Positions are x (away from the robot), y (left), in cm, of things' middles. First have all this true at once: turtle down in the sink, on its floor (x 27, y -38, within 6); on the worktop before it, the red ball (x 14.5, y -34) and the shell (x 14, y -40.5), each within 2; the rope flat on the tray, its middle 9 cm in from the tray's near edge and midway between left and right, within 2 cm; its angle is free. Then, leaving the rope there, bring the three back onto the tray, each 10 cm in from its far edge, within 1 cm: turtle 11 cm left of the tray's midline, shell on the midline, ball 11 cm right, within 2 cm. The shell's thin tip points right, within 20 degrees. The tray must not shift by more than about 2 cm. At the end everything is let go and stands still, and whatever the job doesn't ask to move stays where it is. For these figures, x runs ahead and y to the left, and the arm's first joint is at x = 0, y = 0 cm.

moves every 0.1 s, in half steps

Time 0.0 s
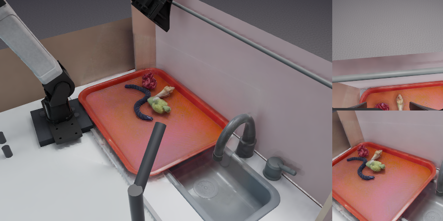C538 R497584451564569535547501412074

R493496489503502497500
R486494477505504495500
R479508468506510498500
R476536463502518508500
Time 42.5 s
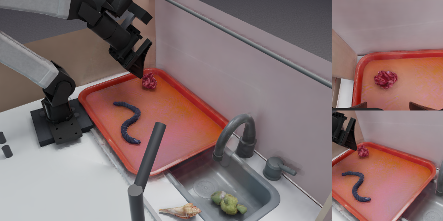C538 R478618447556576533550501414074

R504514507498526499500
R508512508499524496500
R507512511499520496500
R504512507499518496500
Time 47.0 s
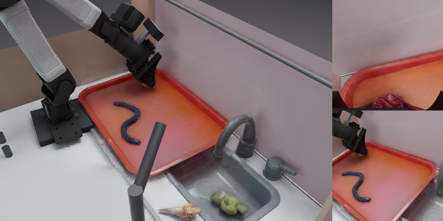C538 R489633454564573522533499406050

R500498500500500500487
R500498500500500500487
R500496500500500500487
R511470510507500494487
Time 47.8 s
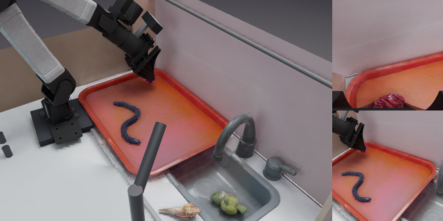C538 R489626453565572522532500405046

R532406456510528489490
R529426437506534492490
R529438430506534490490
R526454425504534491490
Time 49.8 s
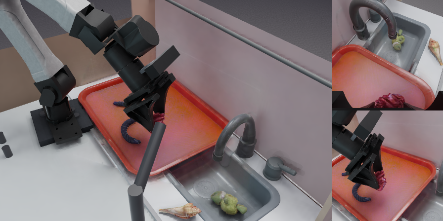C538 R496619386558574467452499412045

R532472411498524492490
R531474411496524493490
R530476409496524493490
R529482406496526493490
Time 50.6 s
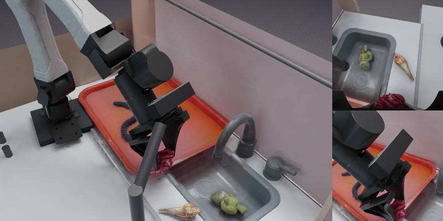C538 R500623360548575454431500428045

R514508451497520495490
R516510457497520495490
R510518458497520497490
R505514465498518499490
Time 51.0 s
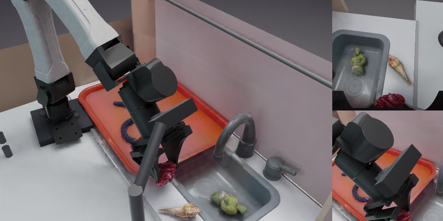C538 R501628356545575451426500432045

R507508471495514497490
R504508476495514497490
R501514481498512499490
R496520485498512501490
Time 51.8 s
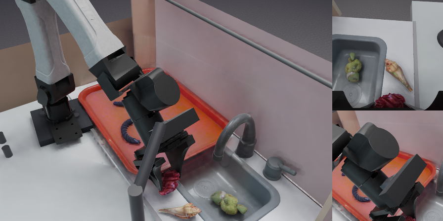C538 R502632354544573448423501436045

R487518491501510504490
R492512492499508502490
R492508492499508502490
R492510492499508502490
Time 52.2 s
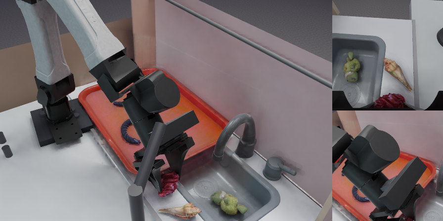C538 R502632353544573447423501437045

R492510494501508502490
R492508494501506502490
R495504495
R497502497
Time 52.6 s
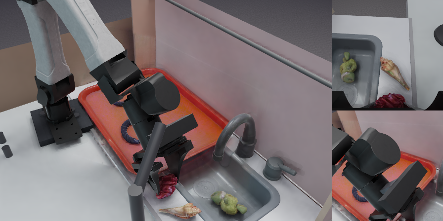C538 R501633353542573446421500439045

hold
hold
hold
hold
R500498500500500500529
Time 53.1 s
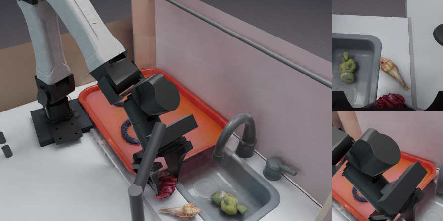C538 R501633353541573446421500439049

R500498500500500500529
R500498500500500500521
hold
R514468490497500495500
R525438479493500487500
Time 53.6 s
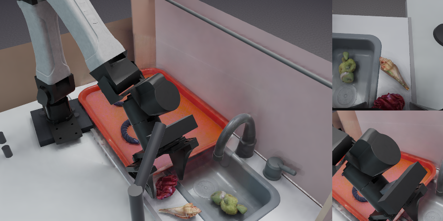C538 R501634353541574446421500439074

R533414475495500487500
R543388468496498485500
R567376464503496487500
R584378464510494491500
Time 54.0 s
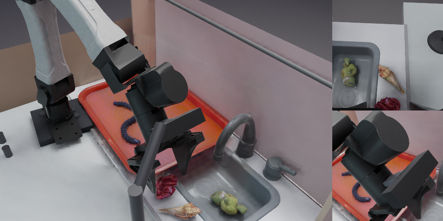C538 R503623349538577448420499440074

R599406474517494494500
R598444489524492498500
R597476499529492501500
R603482498527492499500
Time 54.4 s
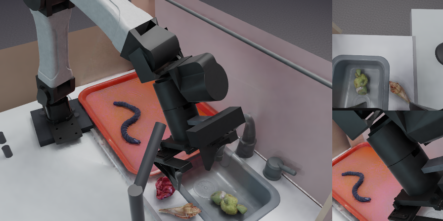C538 R515617345533585459420503441074

R612486500526494495500
R615492505525494493500
R605512516526494495500
R593528523528494497500
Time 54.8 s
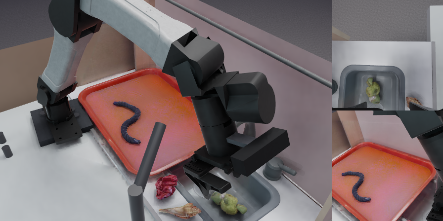C538 R528620343530591471419508442074

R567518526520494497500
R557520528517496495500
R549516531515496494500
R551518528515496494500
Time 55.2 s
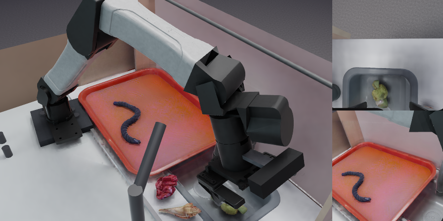C538 R533626344528594479418511443074

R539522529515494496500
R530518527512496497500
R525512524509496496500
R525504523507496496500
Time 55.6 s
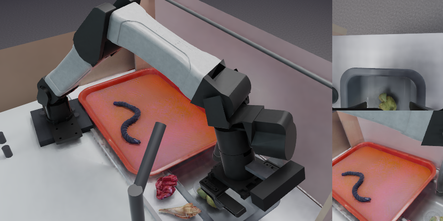C538 R534631345526595483418513444074

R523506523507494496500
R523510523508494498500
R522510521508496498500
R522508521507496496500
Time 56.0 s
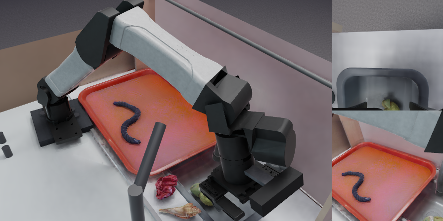C538 R534634346525596485417513445074

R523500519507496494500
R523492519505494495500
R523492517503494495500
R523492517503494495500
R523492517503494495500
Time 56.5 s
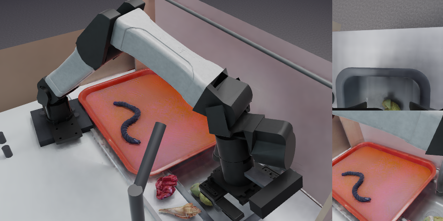C538 R534635347525596486417513445074

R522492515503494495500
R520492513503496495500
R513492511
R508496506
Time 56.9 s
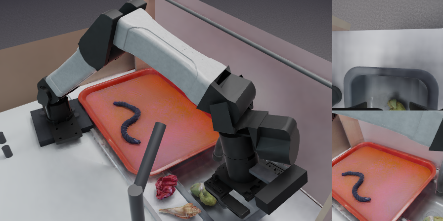C538 R537634348527595488419516444074

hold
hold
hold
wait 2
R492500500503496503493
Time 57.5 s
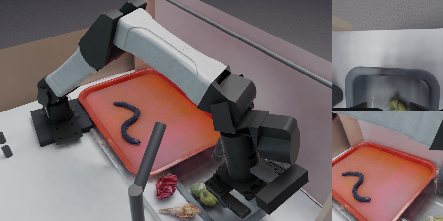C538 R537634349527596488419516444071

R486500502504494507493
R485502504506492507493
R485502504504490507495
R483502505504488507500
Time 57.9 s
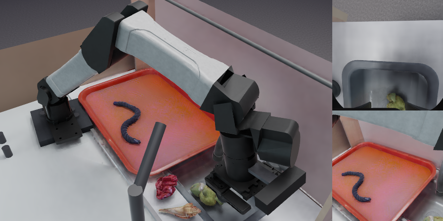C538 R535634351522597493419514443060

R485502504504488507500
R485500504503488505500
R486500502503490505500
R492500500503492503500
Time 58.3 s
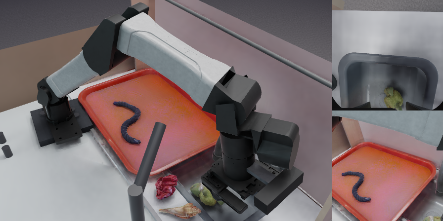C538 R532634352518598497421513440062

R497500495500494500500
R498502494
R497500495
R497500495
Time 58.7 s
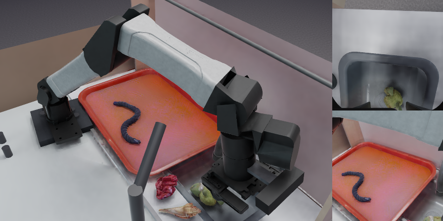C538 R532634352518598497422513439062

R497500495
R497500495
R497500497
R497500497
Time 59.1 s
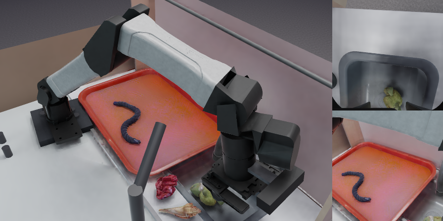C538 R532634352519598497423513437062

hold
hold
hold
hold
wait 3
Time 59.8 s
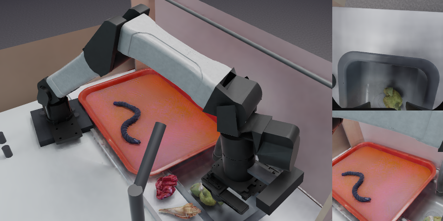C538 R532635352518598497423513437062

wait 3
R503502497501502504500
R507506496504504507500
R501516502507504513500
R494534508509506518500
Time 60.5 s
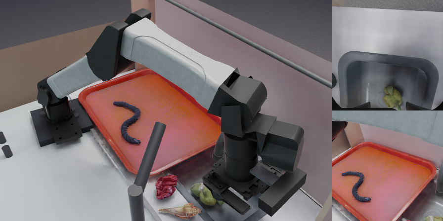C538 R532634353515599500422511438062

R478550520512506522500
R476556521509506518500
R482542517506504515500
R488544518503502510500
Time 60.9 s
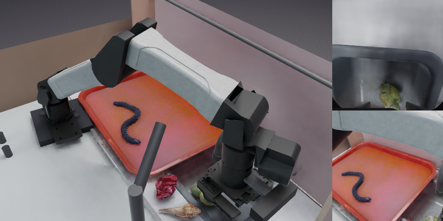C538 R528640355508600505420509440062

R499546513497502503500
R500540515
R501524512497500503500
R510514506
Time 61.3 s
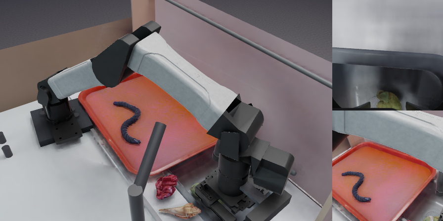C538 R528646356507600505420509440062

R510514506496500499500
R507516504
R507516504496500499500
R508520506
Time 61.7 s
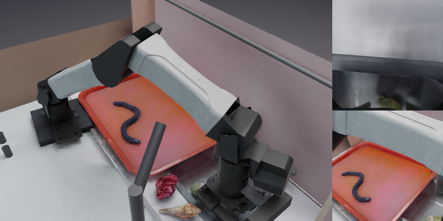C538 R529649355510599503420510440062

R502520508
R504512507
R504508507
R503508510
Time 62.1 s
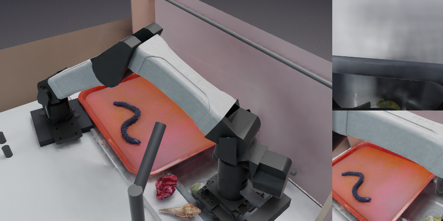C538 R529650355510599503420510440062

R503508510
R502508508
R504508507
R504506507
R501506504
R500506500
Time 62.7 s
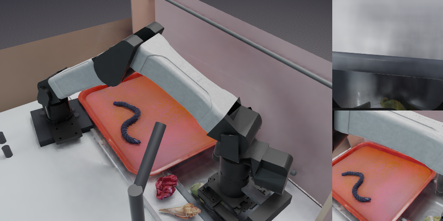C538 R530650357510599503421510440062

R497506497
R497506497
R497506497
R498506499
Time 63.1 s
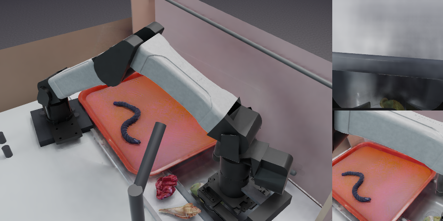C538 R530650357509600503420509440062

R499504498
hold
hold
hold
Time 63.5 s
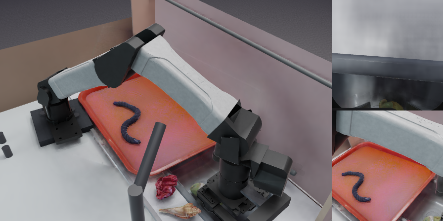C538 R529651357508600503420509440062

R501496498
R501496498
R501496498
R501496498
R501496498
R501496498
R501496498
R501496498
R501496498499502498493
R501496498499502498493
R501496498499502498487
R501496498499500498487
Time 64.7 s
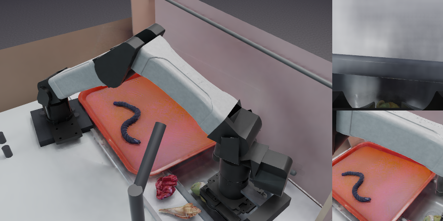C538 R530651357509600503420509440042

R500496500499500498487
R500496500500500500487
R498496501500500500487
R499496502500500500487
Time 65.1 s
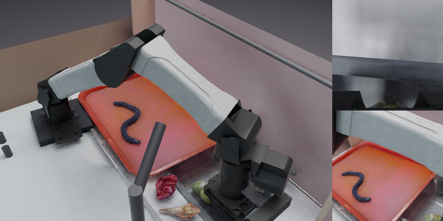C538 R530651357509600502420509440025

R499496502500500500487
R499498502500500500487
R498498501500500500487
R498498501500500500493
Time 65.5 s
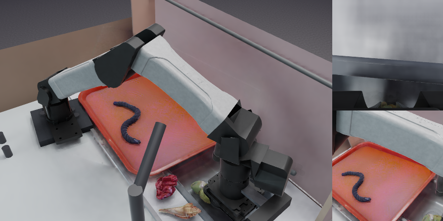C538 R530651357509600502420509440023

R498498501500500500493
R499498502500500500493
hold
R500496500
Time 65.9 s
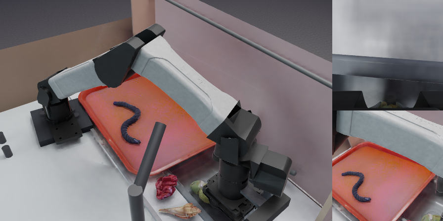C538 R529651357509600503420509440023

R501494498
R501494498
R502494499
R502496499
R502496499
R501496498
R514484490497498497490
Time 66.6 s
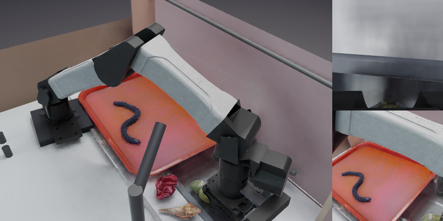C538 R530651357509600503420509440023

R527470485494496493490
R536454478490492492490
R539446473488490493490
R539430469486486493490
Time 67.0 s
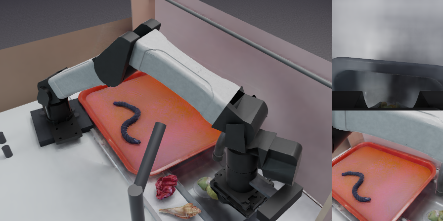C538 R534641354513599499421510439023

R541420467484482494490
R533428454483484490490
R519446445483488490490
R477474469495492503490
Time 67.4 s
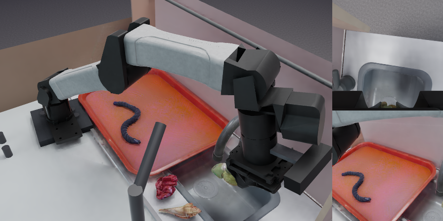C538 R540621348524597490426511433023

R449490488505494513490
R430500500511498520490
R429488506510498516490
R427476521510498516490
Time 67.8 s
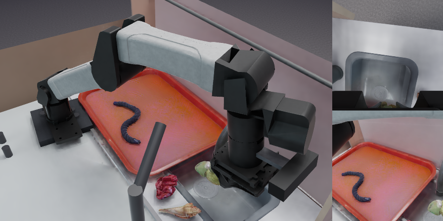C538 R529621348514599495425507434023

R430466531510496514490
R435472544507496513490
R438484555510498514490
R447494566507500513490
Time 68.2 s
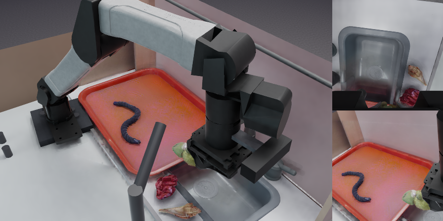C538 R518615355507600500425505435023

R456500567506504509490
R462502576506506507490
R468500583505508505490
R473500586503510503490
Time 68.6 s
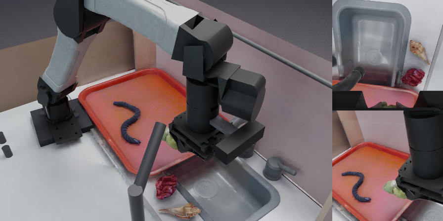C538 R510614366504600502422505437023

R473502586503512503490
R475504587505514503490
R475506587504514501490
R477508587504514501490
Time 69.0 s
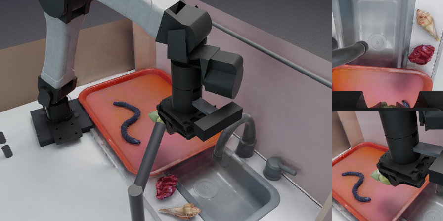C538 R504614380504600502419505442023

R478508589502514501490
R482508588502514501490
R480510588503516503490
R480510588505516503490
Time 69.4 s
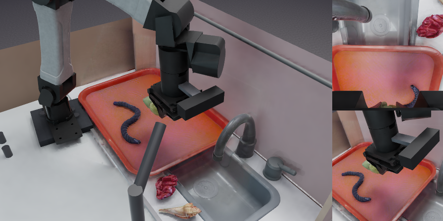C538 R500614393505600503416506446022

R482512588504518501490
R482512588502518501490
R480512588502518501490
R480516588502518501490
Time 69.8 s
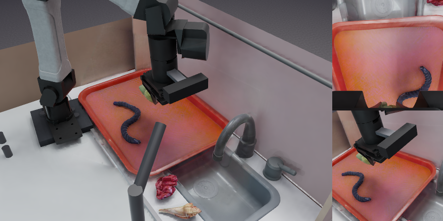C538 R496615407507600503413508452022

R479518586503520503490
R479520584503520503490
R478522582501520504490
R478526580501522504490
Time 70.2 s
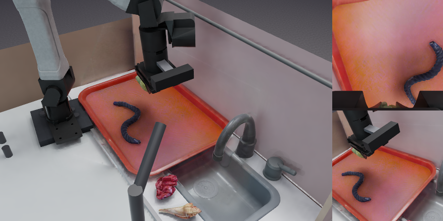C538 R492617421509600503410509458022

R478530580501522504490
R479536578499524504490
R479538572499524504490
R485530547497520505490
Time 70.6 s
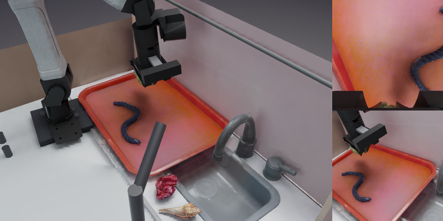C538 R488621434509600503407510465022

R489532536497520505490
R494534531495518503490
R492538531495516505490
R492534523495514505490
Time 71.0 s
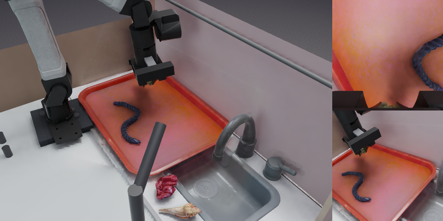C538 R488625439511599502405511472022

R496534516495512505490
R495534512495510505490
R495534512495508505490
R492536510496506507490
